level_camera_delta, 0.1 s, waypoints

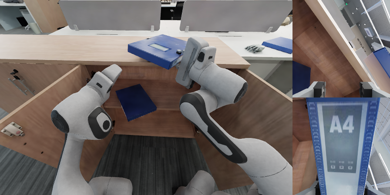R 144 233 487, -53 -1 85, 9 -100 4, 37. L -148 307 425, 31 16 94, 56 -83 -5, 44. Camera 1168, 0 71 70, 100 0 0

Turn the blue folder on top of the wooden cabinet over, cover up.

R487513493504498490463 L517453514506501488499
